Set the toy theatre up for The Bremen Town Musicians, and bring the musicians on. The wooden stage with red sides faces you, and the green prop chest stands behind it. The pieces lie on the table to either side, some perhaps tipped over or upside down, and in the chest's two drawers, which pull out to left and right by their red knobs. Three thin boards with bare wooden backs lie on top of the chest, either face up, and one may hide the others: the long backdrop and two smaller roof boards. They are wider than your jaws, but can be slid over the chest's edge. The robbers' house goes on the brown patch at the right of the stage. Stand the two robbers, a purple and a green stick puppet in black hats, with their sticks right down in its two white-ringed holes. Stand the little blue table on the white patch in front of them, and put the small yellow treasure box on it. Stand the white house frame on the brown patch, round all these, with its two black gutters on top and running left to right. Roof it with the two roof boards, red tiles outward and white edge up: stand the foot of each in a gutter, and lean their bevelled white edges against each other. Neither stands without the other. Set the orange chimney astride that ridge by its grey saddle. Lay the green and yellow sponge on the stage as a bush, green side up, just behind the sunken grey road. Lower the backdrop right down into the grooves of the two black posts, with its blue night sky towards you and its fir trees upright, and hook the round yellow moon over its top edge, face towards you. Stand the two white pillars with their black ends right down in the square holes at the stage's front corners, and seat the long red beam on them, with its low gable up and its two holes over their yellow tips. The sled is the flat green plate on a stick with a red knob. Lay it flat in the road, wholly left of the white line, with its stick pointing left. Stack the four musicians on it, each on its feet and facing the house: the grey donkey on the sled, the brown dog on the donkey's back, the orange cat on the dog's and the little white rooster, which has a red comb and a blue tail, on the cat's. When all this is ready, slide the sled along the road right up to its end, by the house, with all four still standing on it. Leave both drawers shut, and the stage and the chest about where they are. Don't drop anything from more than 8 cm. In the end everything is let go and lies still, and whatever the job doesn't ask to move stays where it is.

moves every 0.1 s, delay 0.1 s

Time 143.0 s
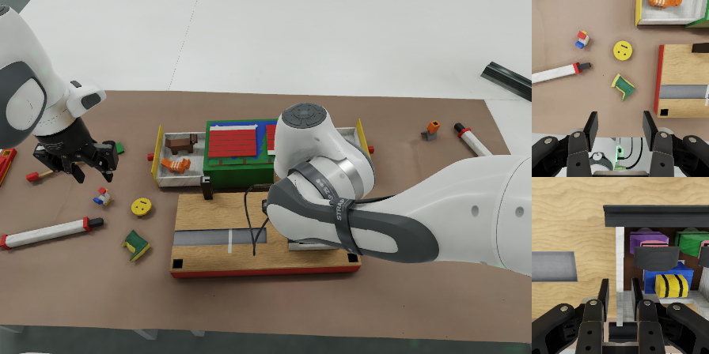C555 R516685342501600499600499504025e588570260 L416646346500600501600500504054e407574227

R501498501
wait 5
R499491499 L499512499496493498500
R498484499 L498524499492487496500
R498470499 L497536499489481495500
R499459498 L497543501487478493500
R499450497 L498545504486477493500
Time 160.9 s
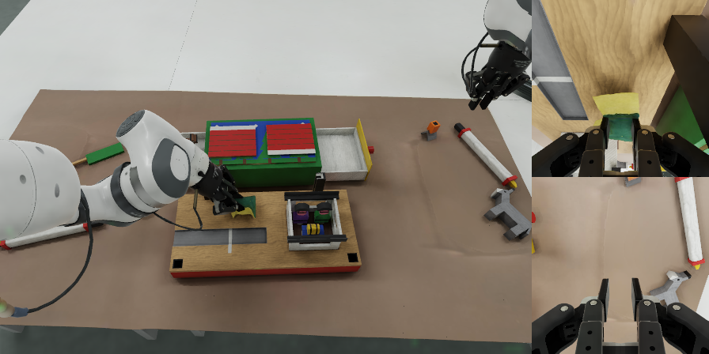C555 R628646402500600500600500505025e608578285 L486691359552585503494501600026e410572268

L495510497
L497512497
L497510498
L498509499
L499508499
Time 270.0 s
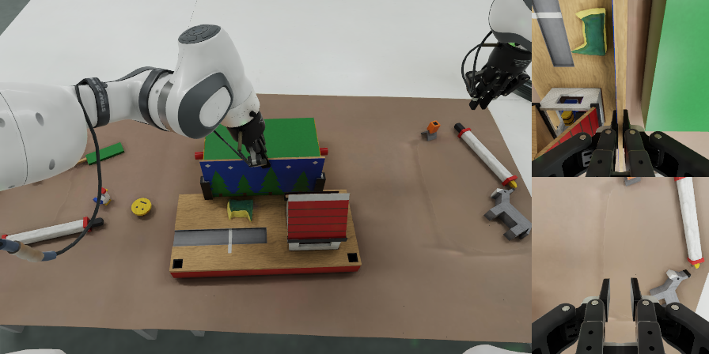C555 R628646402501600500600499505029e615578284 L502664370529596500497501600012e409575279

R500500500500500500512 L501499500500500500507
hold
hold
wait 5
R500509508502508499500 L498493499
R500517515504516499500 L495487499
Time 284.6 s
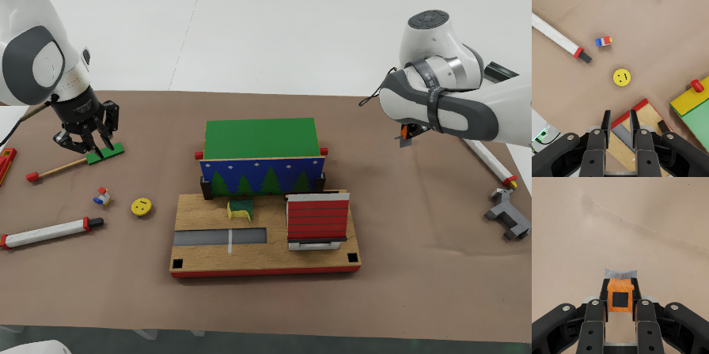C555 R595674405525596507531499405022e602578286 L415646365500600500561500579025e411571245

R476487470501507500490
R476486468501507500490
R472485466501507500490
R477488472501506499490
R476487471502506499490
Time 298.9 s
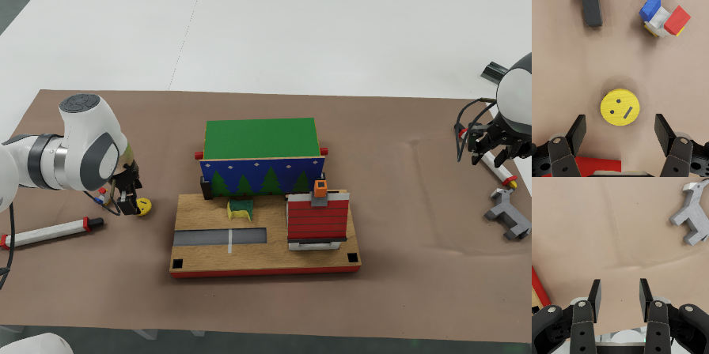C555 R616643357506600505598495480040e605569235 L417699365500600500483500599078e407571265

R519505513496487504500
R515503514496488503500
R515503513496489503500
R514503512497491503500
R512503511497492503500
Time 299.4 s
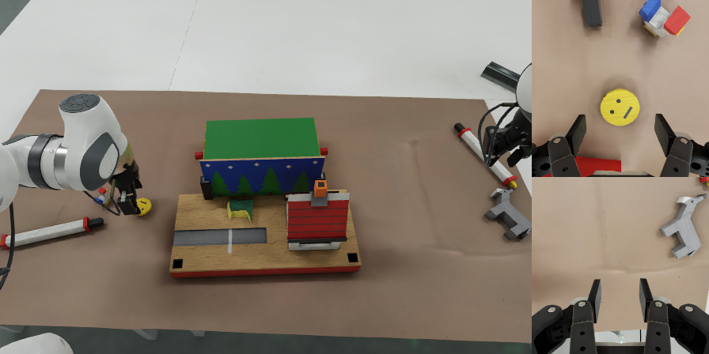C555 R624645359504600503600496494040e606569238 L417699365500600500483500599078e407571265

R511502510497493503500
R509502510497493503500
R509502510497493503500
R509502510497493503500
R507502510497494503500
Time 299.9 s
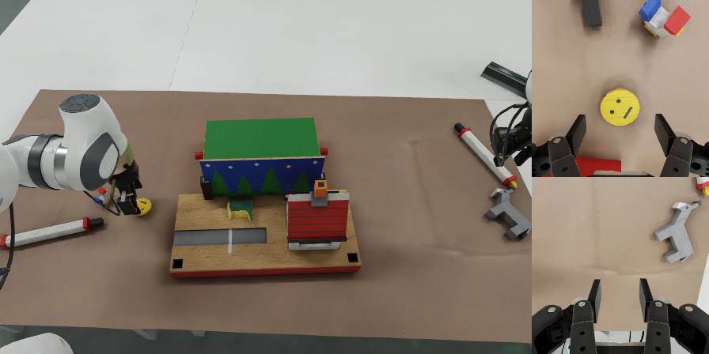C555 R629646360503600503600497500040e607569240 L417699365500600500483500599078e407571265

R504502509497496503500
R501502509497497503500
R499501508497498503500
R499501507497498503500
R499501507497498503500
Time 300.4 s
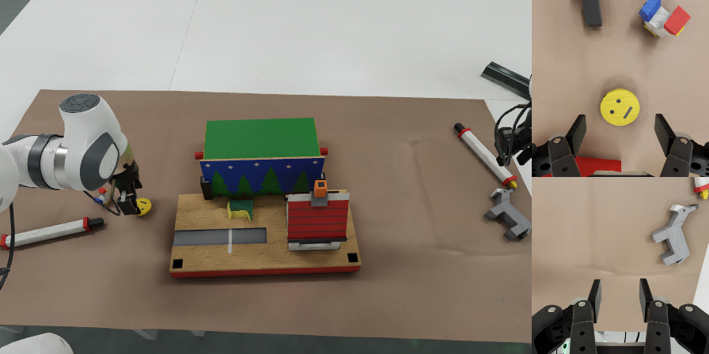C555 R630646360503600502600497503040e607569242 L417699365500600500483500599078e407571265

R498501506497498503500
R497501505498499503500
R497500503
R497500501
R498499498
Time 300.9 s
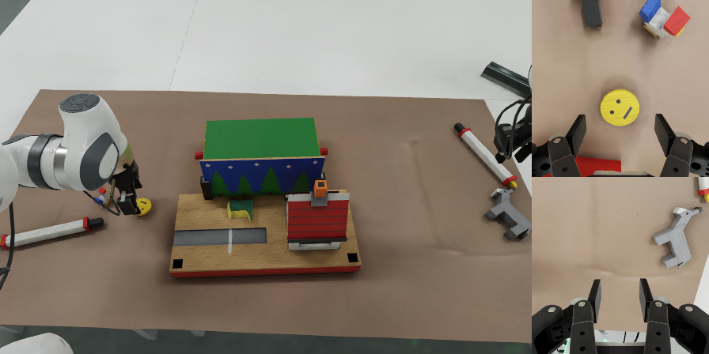C555 R631646362501600500600499504040e607568245 L417699365500600500483500599078e407571265

R498499497
R498499497
R498499497
R498499497
R498499497
R498499497
R499499497
R499500497
R500501497
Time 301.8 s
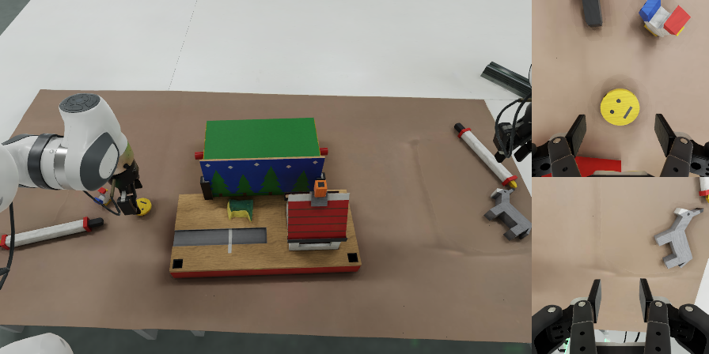C555 R630646362500600500600500505040e607568246 L417699365500600500483500599078e407571265

R500502498
R500502498
hold
hold
hold
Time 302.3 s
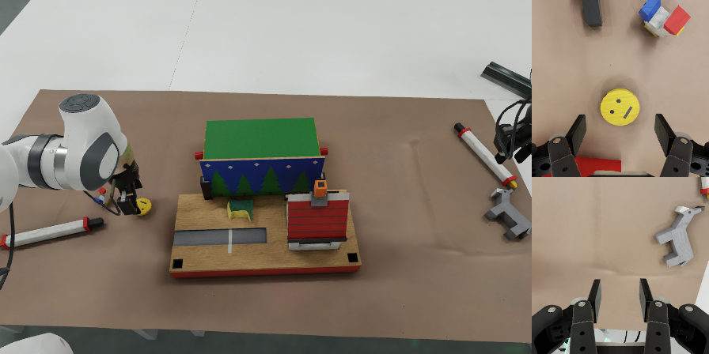C555 R630646362500600500600500505040e607568245 L417699365500600500483500599078e407571265

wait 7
L499506500500499500500
L499510500500498500500
L499513500500497500500
L500511501
L500511503
L499511503
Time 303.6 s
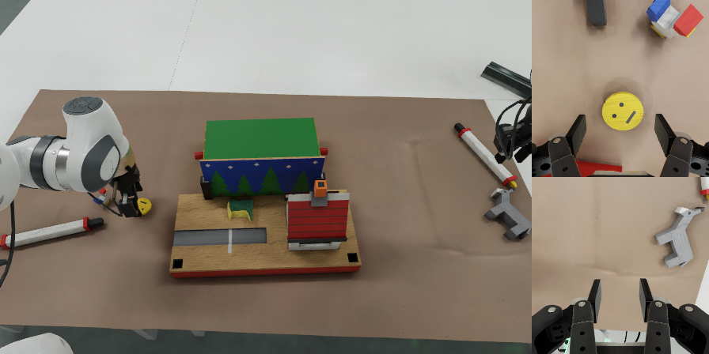C555 R630646362500600500600500505040e607568245 L417702364499600498481502598078e406571267

L499511504
L499512503
L499511503
L499508503
L499505503
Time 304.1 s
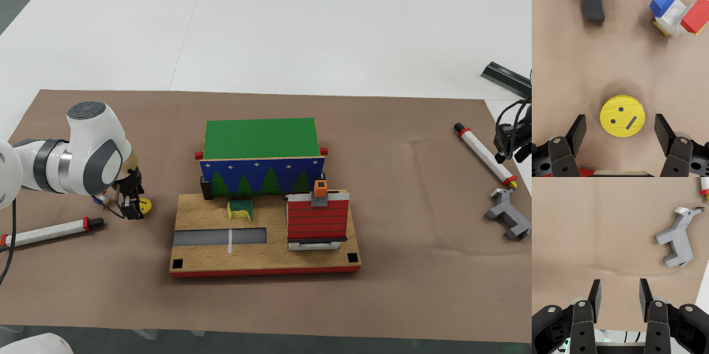C555 R630646362500600500600500505040e607568245 L417705364500600498481502598078e404571269

L498502503
L498501503
L498501502
L498501500
L498500500
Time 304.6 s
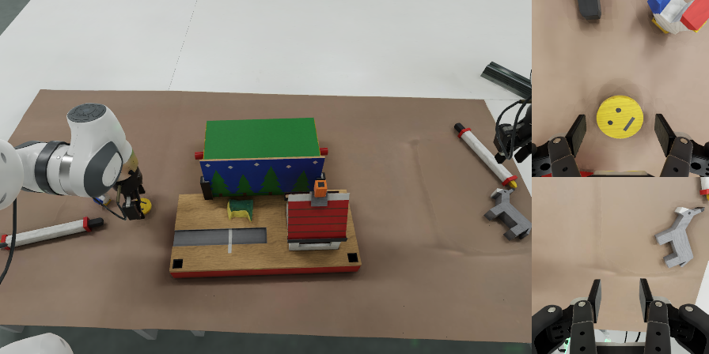C555 R630646362500600500600500505040e607568245 L417706365500600499481501598078e404571270

hold
hold
hold
hold
hold
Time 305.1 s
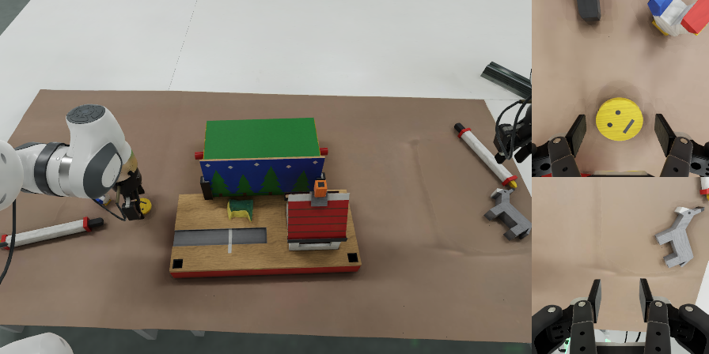C555 R630646362500600500600500504040e607568245 L416706365500600500481500598078e404571270

hold
L500499500500499500460
L500499500500499500460
L499499500500499500460
L500499500500500500460
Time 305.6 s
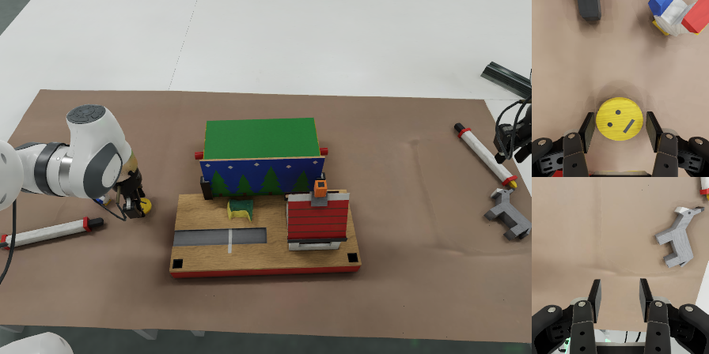C555 R630646362500600500600500504040e607568245 L417706365500600500480500598056e404571270

L500499499500500500460
L500499499500500500460
L500499499500500500460
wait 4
L501482500500502502490
L501465500500503503490
L505454499501509509490
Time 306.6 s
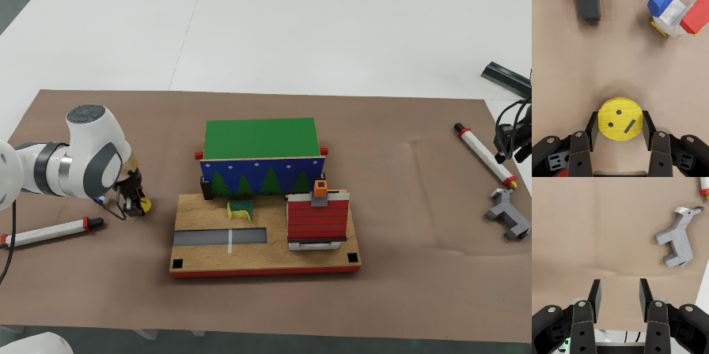C555 R630646362500600500600500504040e607568245 L416705365499600500480500598051e405571269

L509447499501515514490
L513448498502519518490
L514450497502521520490
L512453497501521520490
L511455498501521520490
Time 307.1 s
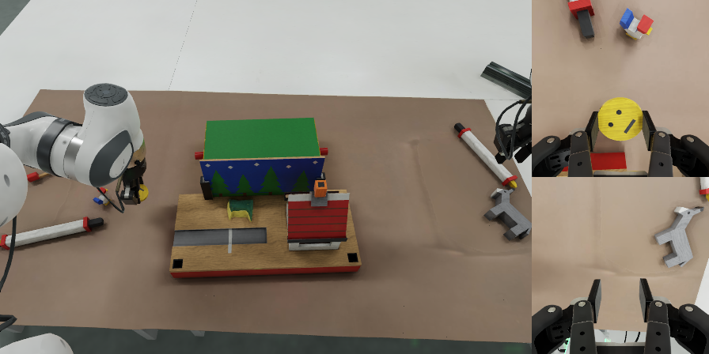C555 R630646362500600500600500504040e607568245 L419689366481598505499494600051e412571257

L510455500501521520490
L510455500501521520490
L510455500500522520490
L510454500500522521490
L510453500500522521490
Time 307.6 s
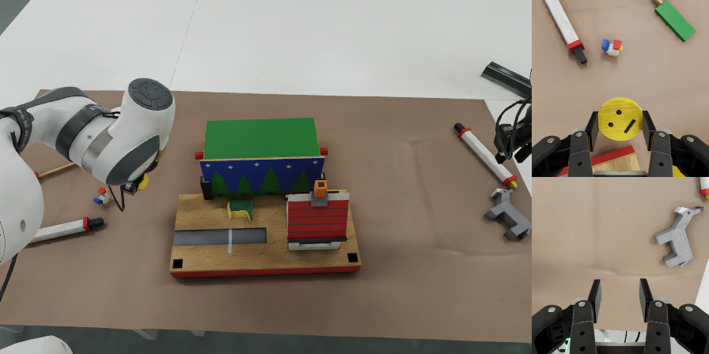C555 R630646362500600500600500504040e607568245 L423674366460590516525494597051e418572248

L510453500501522521490
L511452500501522521490
L510452500501521521490
L511452499500521521490
L511452499500521521490
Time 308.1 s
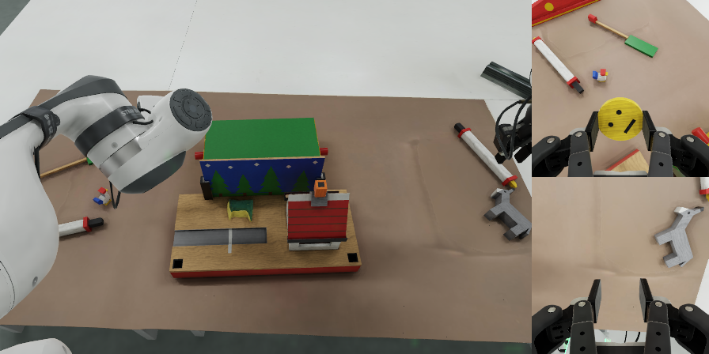C555 R630646362500600500600500504040e607568245 L427659367444577531549500587051e422574238

L512453499500521521490
L513453499501521522490
L515456499501521522490
L516459498501521522490
L519464498501521522490
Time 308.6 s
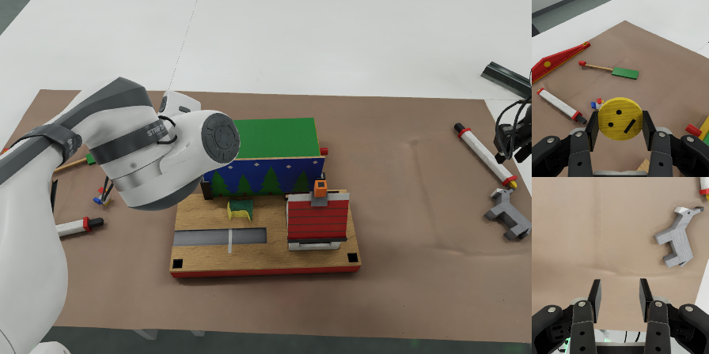C555 R630646362500600500600500504040e607568245 L432644367437560549568513572051e424577230

L521469498501521522490
L527477499501522522490
L532483500501522521490
L536489500501522521490
L539492500502522521490
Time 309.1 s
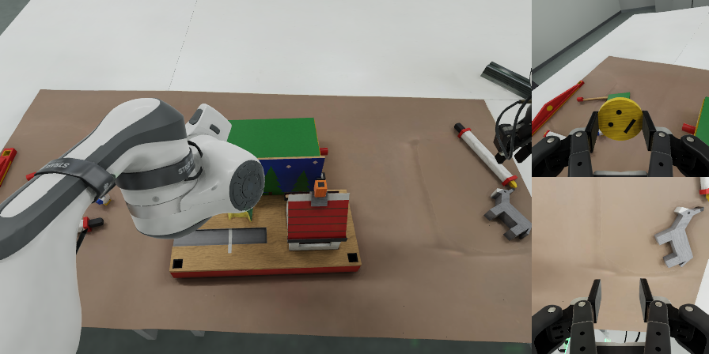C555 R630646362500600500600500504040e607568245 L442635367437542566578530555051e425580223

L541494501502522522490
L541494500502522522490
L541494501502522522490
L541493501502522522490
L541495502502521522490
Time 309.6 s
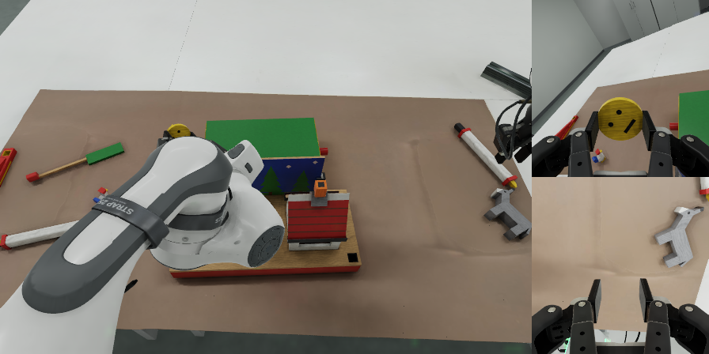C555 R630646362500600500600500504040e607568245 L457635367449524582580549535051e427582220

L541496502502521522490
L540500503502521522490
L539502504502521522490
L538506503503520521490
L538508503503520521490
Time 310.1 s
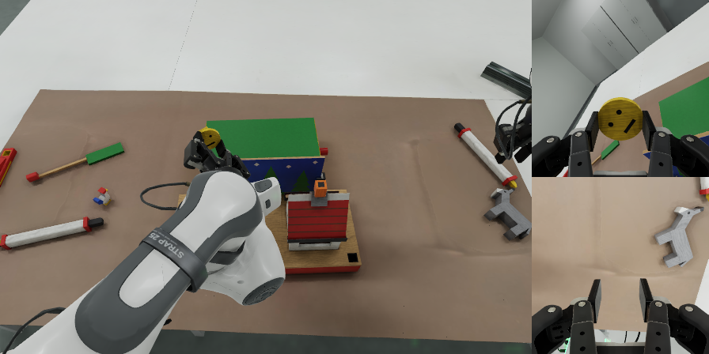C555 R630646362500600500600500504040e607568245 L472638367468511594571569516051e430584218

L537510502504519520490
L534510502504518517490
L528507502504515513490
L521506501503511509490
L516504501503508506490
